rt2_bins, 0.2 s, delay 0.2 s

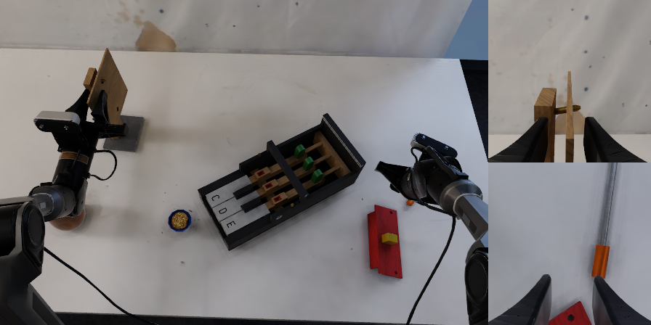R 359 -339 70, 31 -17 -93, -50 -87 -1, 30. L 478 328 212, 100 -7 5, -7 -100 3, 27. Camera -7 6 875, 46 2 -89, 3 -100 0

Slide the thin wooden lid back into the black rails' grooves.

0 128 123 125 128 128 121 177 128 127 130 127 126 128 227
